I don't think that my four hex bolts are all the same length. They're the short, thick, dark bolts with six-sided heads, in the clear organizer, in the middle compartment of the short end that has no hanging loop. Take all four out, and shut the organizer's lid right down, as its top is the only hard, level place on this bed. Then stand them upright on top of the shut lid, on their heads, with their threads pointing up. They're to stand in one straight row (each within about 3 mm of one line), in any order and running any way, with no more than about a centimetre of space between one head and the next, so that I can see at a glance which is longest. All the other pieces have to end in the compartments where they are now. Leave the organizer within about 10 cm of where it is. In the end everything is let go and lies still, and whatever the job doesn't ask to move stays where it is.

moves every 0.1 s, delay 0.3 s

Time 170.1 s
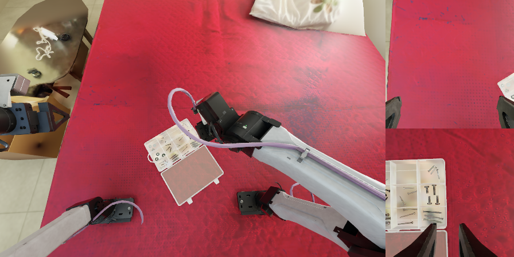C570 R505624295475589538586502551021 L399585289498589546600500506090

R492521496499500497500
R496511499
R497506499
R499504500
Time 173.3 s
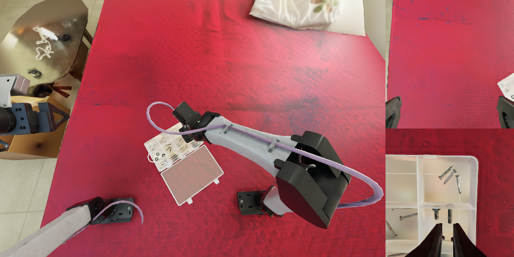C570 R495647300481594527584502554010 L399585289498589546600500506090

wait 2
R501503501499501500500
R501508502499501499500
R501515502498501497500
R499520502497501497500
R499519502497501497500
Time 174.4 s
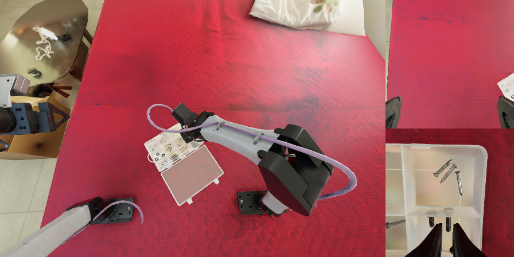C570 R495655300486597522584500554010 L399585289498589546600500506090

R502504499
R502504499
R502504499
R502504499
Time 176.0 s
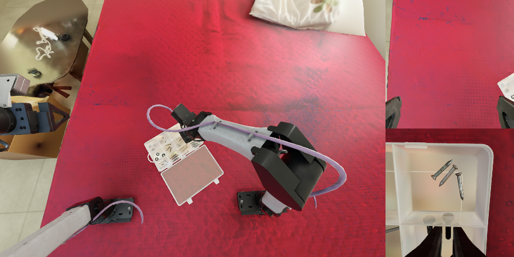C570 R495656300486597521585501553004 L399585289498589546600500506090

R503503499
R503502499
R502502499
R502502499
R502502499
R502502499
R502502499
R502502499
R502502499
R502502499
R502502499
R502498498501500500497
R503493498
R503483497503500502497
R504473496505500504497
R508457496507507507497
R509442500509513510497
R513438506510525512497
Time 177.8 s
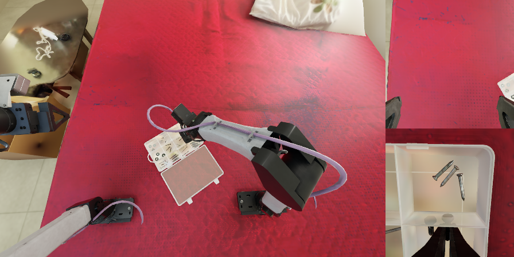C570 R495656300485596522585501553004 L399585289498589546600500506090

R518442509509534512497
R529460510505541510497
R537474509502545508497
R541481509500548507497
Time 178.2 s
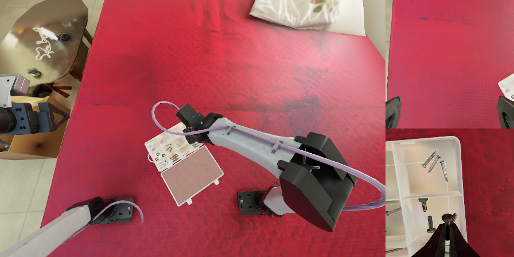C570 R501645299486595529593502536004 L399585289498589546600500506090

R541480510501549508497
R539478512503549509497
R540477513504549509497
R540478513505549509497
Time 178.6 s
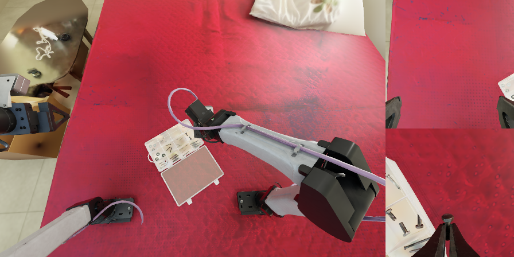C570 R515645301499596529600503491004 L399585289498589546600500506090

R540478513505549509497
R539478514506549509497
R539479515506548508497
R538478517507544507497
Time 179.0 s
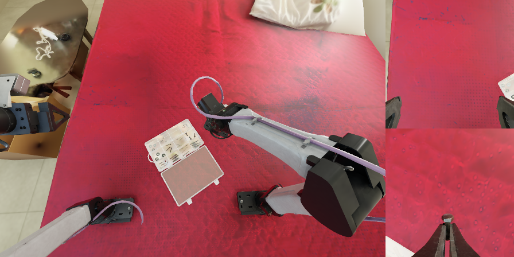C570 R530646304510596525582506444004 L399585289498589546600500506090

R535478520508539506497
R528486521506529503497
R522495520503520501497
R512511515498511498497
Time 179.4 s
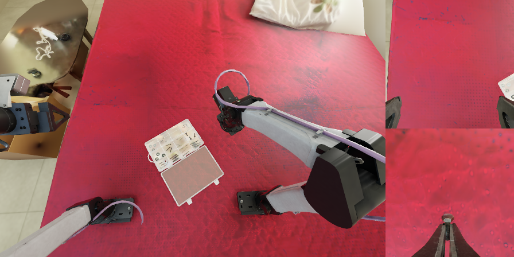C570 R544645307517597520547509412004 L399585289498589546600500506090

R504520511495505497497
R498516509496502497497
R496508509499500498497
R494497511502500499497
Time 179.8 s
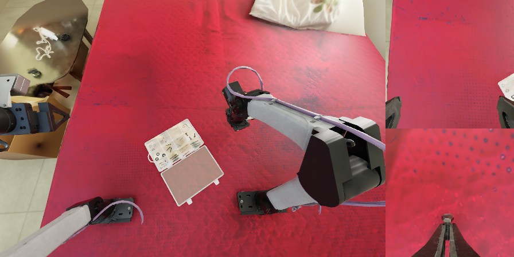C570 R551652310522597510531503405004 L399585289498589546600500506090

R494496511503500499497
R494497510
R495496508503499500497
R495495508503499500514
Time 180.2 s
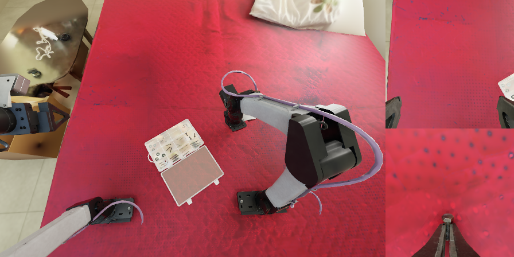C570 R552657310524597505531497405004 L399585289498589546600500506090

R495495508504499500510
R494495508504499501507
R494496509504499501500
R494496509504499501500
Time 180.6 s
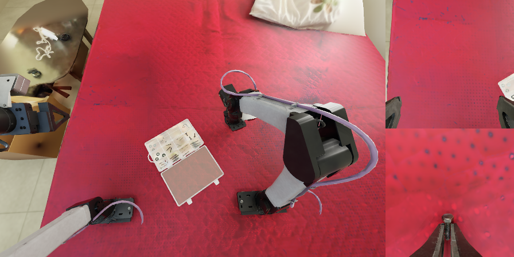C570 R552657310525597504530496405014 L399585289498589546600500506090

R495496508504499501500
R495496507503499501500
R495496506
R496496505
R496497503
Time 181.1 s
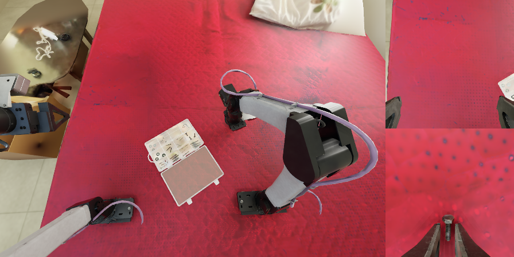C570 R552657311525597504530496405013 L399585289498589546600500506090

R497497501
R498497500
R499497499
R500497499
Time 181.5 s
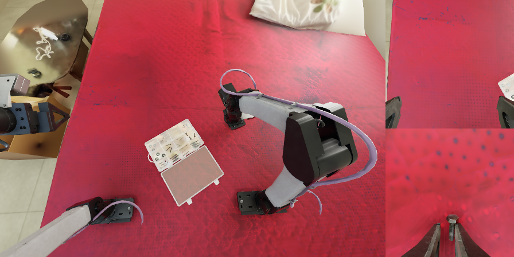C570 R551657313525597508531500405013 L399585289498589546600500506090

R500497499
R500498498
R501498498
R501498497
R501498498
R501498499
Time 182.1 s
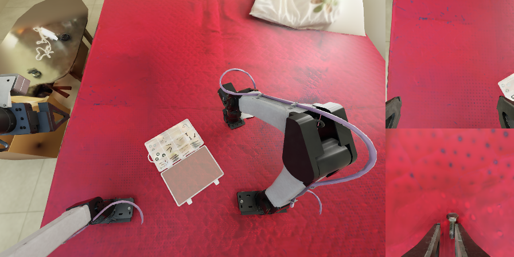C570 R550656313524597508531500405013 L399585289498589546600500506090

hold
hold
hold
hold
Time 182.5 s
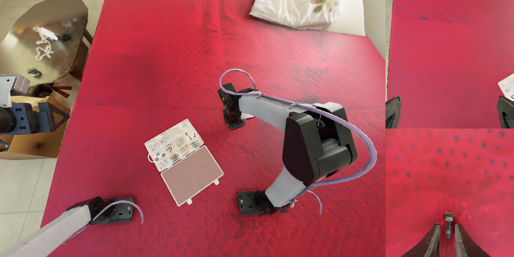C570 R551656312525597507531499405013 L399585289498589546600500506090

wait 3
R500493501502500501500
R500487501504500502500
R497473501507496504500
R495461500510491506500
R488460494508480508500
R481464490505471508500
R473480484499462507500
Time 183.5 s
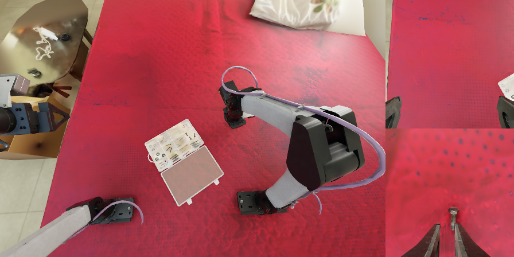C570 R550649314521597514533506406013 L399585289498589546600500506090

R467494478494455505500
R464504474491452502500
R464507473490450501500
R464505474490450500500
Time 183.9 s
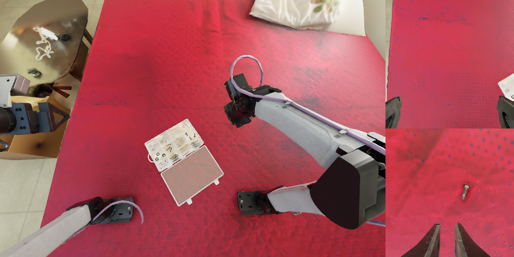C570 R542638310505597522563514424013 L399585289498589546600500506090

R465504476490451500500
R464502480490451499500
R464504483489451498500
R465506483489451496500
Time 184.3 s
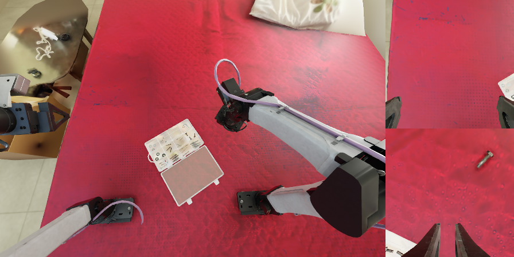C570 R532638303497599514589509455013 L399585289498589546600500506090

R467507482488451495500
R466506482489452495500
R466506484490454494500
R464507488493460495500
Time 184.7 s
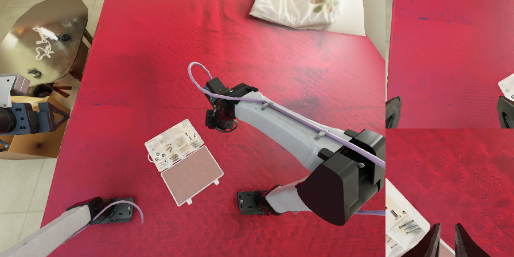C570 R520637300495600504600505501013 L399585289498589546600500506090

R463507492494466496500
R467513496495476497500
R470518499496483498500
R483528498494491496500
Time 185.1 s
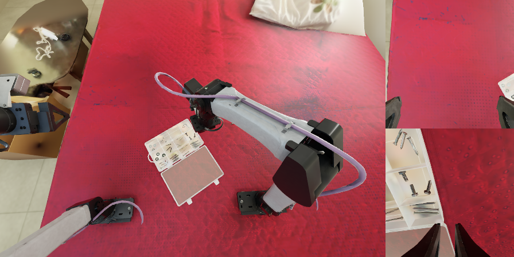C570 R507636298499600497591502542013 L399585289498589546600500506090

R492533498493495495500
R498531498494497495500
R499526498495498496500
R498517499496498498500
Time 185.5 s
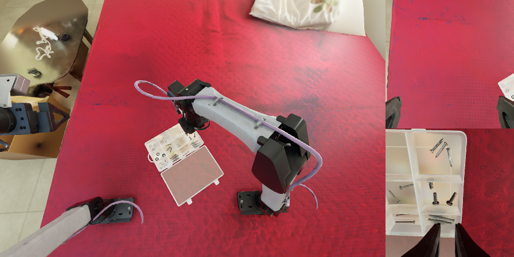C570 R499641299502600494585502553013 L399585289498589546600500506090

R498512499497499499500
R498510499
R499510498
R499510498
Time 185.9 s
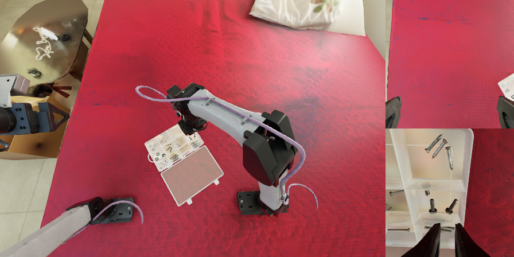C570 R499645299504600491585501553013 L399585289498589546600500506090

R499510498
R499509498
R499506498
R499502499
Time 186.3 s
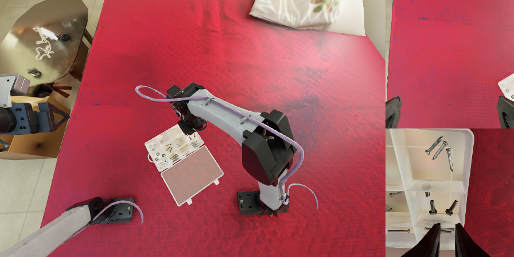C570 R499646299505599491585501553013 L399585289498589546600500506090

hold
hold
hold
R490499502506499504500
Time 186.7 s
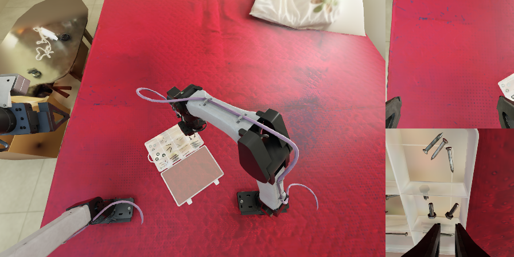C570 R499648298506599489584501554013 L399585289498589546600500506090

R480499504511499508500
R484499494509497506500
R492494485506497504500
R497487491505499503500
R500485498505501503500
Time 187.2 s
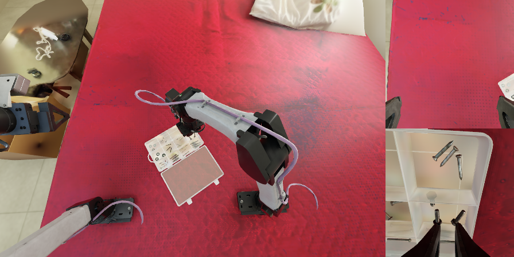C570 R496651297503600492582502557013 L399585289498589546600500506090

R500488503505502503500
R502491503504502502500
R503491502504502502500
R502490502504502502500
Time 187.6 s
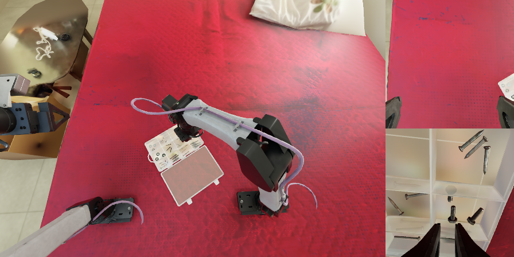C570 R495650294502600493581502559013 L399585289498589546600500506090

R502491503503502501500
R500493504503502501500
R501498502
hold
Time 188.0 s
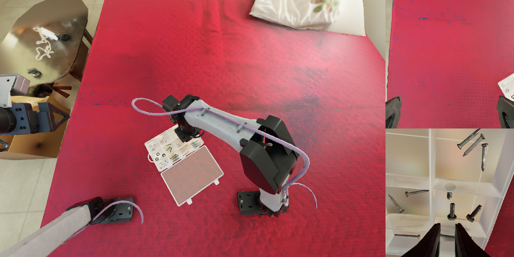C570 R495648294500600495581502559013 L399585289498589546600500506090

hold
hold
hold
R501504500499500499500
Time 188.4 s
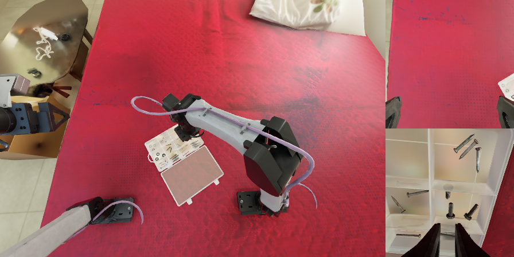C570 R495647294500600497582501558013 L399585289498589546600500506090

R502508501498500498500
R501515501497500497500
R500522501496500496500
R500526501495500495500
R500529500495500495500
R501525500495500495500
R500521500496500496500
R499516501497500497500
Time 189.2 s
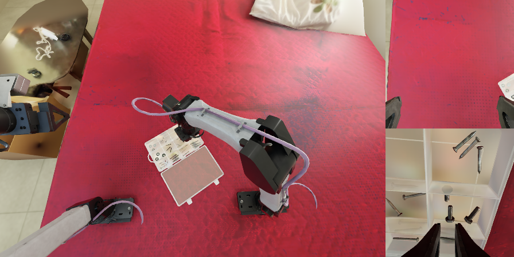C570 R495651294503600494582501557013 L399585289498589546600500506090

R500514501497500498500
R500512501498500498500
R499512501498500498500
R499512501498500498500
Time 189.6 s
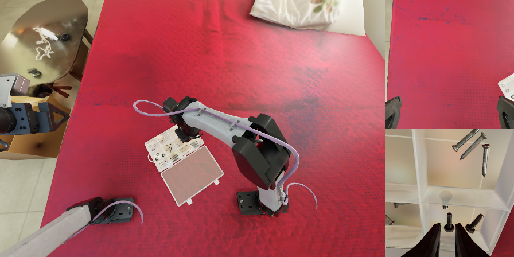C570 R496654294505600493582500557013 L399585289498589546600500506090

R500512501498500498500
R500510500
R500506500
R500502501
hold
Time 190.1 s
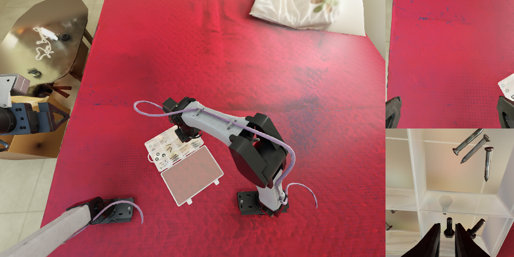C570 R496656294506599492582500557013 L399585289498589546600500506090

hold
R501500500499500500487
R501501500499500500487
hold
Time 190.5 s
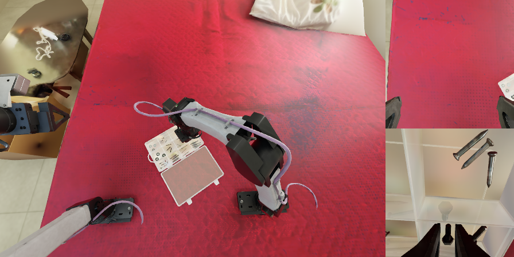C570 R495656294506599492582500557013 L399585289498589546600500506090

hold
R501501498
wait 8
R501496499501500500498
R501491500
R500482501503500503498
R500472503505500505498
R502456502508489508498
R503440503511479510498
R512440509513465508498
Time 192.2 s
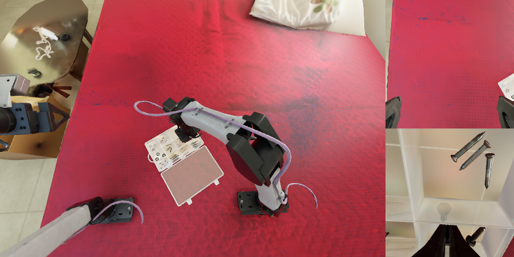C570 R496656294506599492582500557004 L399585289498589546600500506090

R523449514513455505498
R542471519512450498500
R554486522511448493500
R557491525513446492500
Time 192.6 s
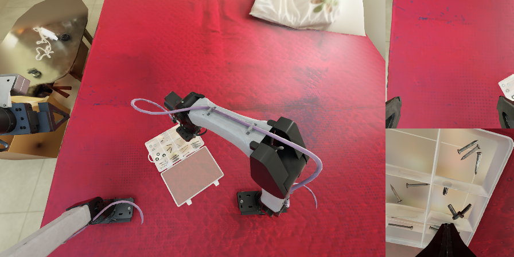C570 R500641296499600501561500579000 L399585289498589546600500506090

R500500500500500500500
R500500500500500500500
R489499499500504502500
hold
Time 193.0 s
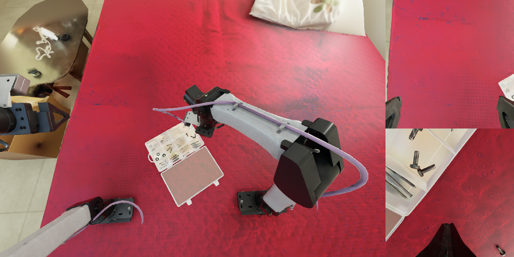C570 R517642299506600502533496594000 L399585289498589546600500506090

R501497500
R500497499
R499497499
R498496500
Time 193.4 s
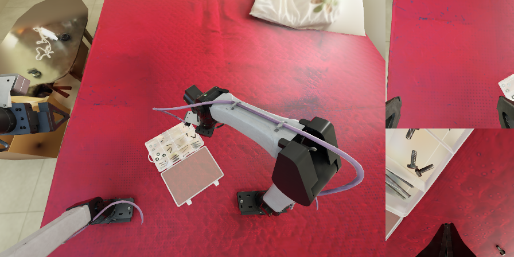C570 R514643299505600502536496593000 L399585289498589546600500506090

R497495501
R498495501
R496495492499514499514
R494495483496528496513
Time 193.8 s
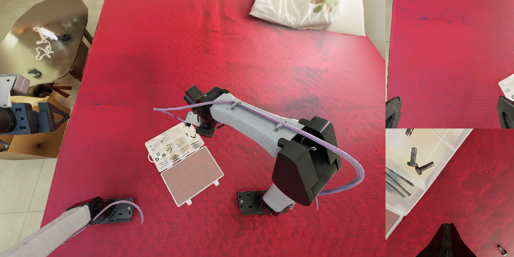C570 R514643299506600501536497593000 L399585289498589546600500506090

R477495484496527496510
R458495489497521498500
R453504496498511499500
R461514498498506498500
R480520498496504496500
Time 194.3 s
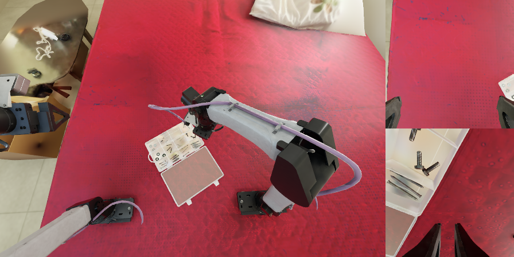C570 R508640296506600499553497585013 L399585289498589546600500506090

R491520499496504495500
R497514500497503496500
R498508500498503497500
R498505500499502498500
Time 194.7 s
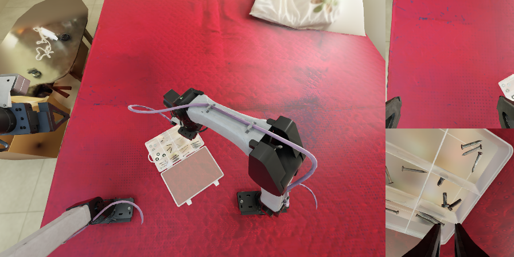C570 R499644296507600497555499583013 L399585289498589546600500506090

R497504500
R498505500
R498505500
R498504499
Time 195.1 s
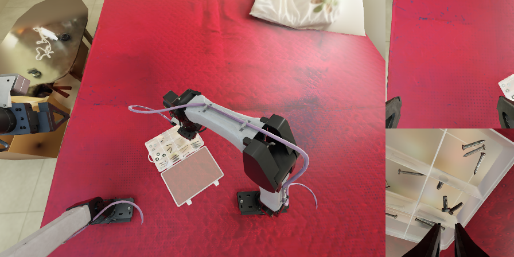C570 R499645296508600496556499583013 L399585289498589546600500506090

R499503499
hold
hold
hold
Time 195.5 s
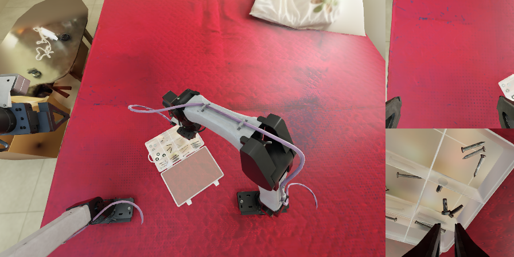C570 R498647296509599495557499582013 L399585289498589546600500506090

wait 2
R499504500500499499500
R497508499499499498500
R497516499498499497500
R497522500497499496500
R500521500497500496500
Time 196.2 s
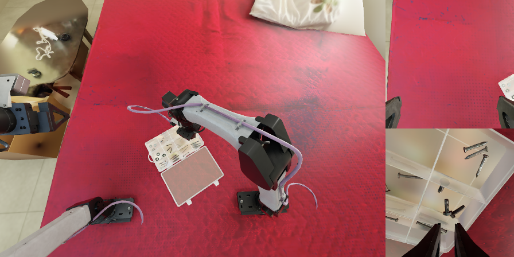C570 R498647296510599495557499582013 L399585289498589546600500506090

R500518501497500497500
R501512500
R501509500499500498500
R501506500
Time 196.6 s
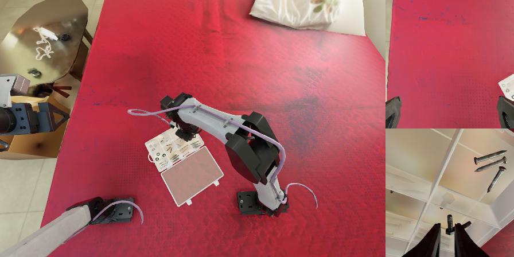C570 R497654295514599490556500583013 L399585289498589546600500506090

R501504501
R501502501
R501502500
R501502500
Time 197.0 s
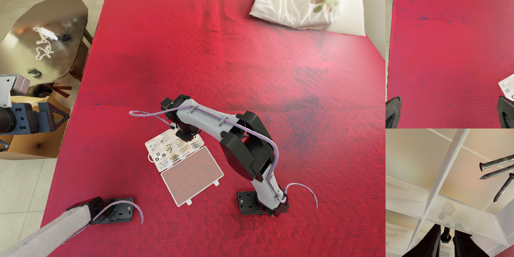C570 R497656295515598489556500583013 L399585289498589546600500506090

R501502500
R501502500
R501502500
R501502500
R501502500
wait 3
R501502500500500500487
R501502500500500500487
hold
hold
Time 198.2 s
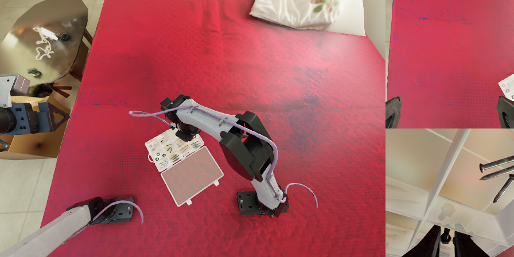C570 R497656295516598490556499583004 L399585289498589546600500506090

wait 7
R499497501500500501497
R498492502501500502497
R496483503503500504497
R495474505505500506497
R490459512511491512497
R484443519516483517497
R493435526520469519497
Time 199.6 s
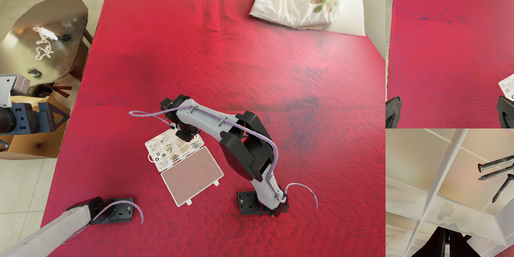C570 R497656295516598490556499583004 L399585289498589546600500506090

R503435531523459519497
R534453524520453513497
R557470522517451507497
R571481517514450505497
